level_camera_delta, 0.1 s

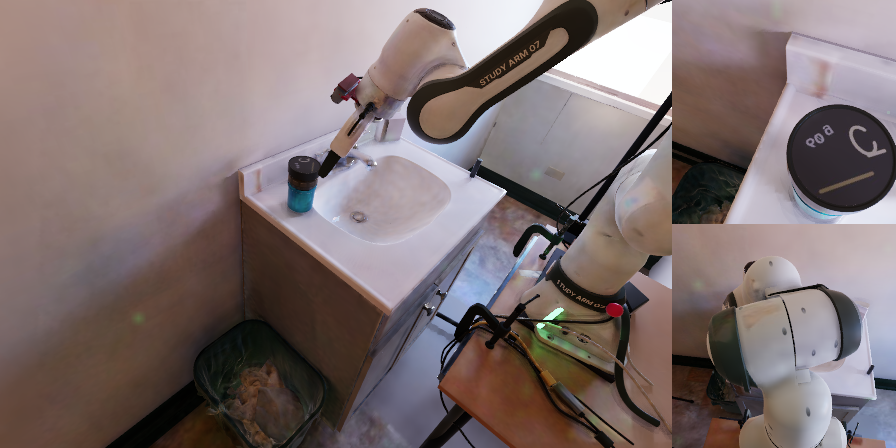R 53 418 677, -36 92 13, 36 1 93, 79. Camera 575, 10 66 74, 99 -14 0

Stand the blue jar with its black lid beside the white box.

R484546506500500499501
